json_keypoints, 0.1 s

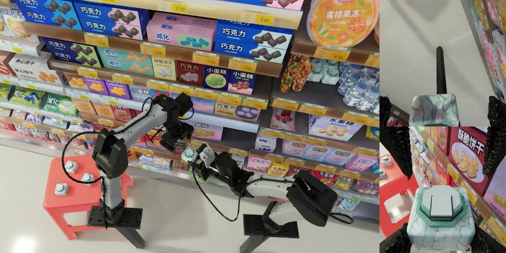R 215 3 334, 55 75 -37, 81 -59 1, 52. L 263 60 351, -11 -22 -97, 79 -62 5, 86. Camera -262 -10 1315, 54 3 -84, 6 -100 0
{"right": {"points": [148.8, -86.6, 378.1, 186.2, 24.4, 333.8, 244.0, -18.0, 334.4]}, "left": {"points": [275.6, 85.8, 467.3, 304.2, 27.2, 353.5, 221.1, 92.4, 348.2]}}

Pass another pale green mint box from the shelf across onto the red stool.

{"right": {"points": [152.4, -79.4, 381.7, 210.0, 19.5, 342.6, 234.1, 0.8, 342.7]}, "left": {"points": [276.5, 74.6, 460.5, 301.0, 19.8, 343.8, 217.0, 85.1, 343.9]}}
